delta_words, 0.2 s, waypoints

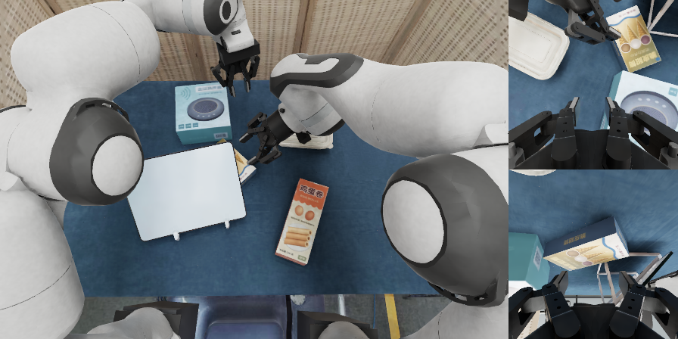R -18 727 359, -69 68 -24, 29 -4 -95, 66. L -42 664 526, 11 96 -26, -92 0 -39, 34. Camera 826, 0 92 38, 100 0 0

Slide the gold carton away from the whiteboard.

R left 9 down 12 near 2 tipaway 2 tipright 1 open 1 L left 1 near 3 tipaway 0 close 1
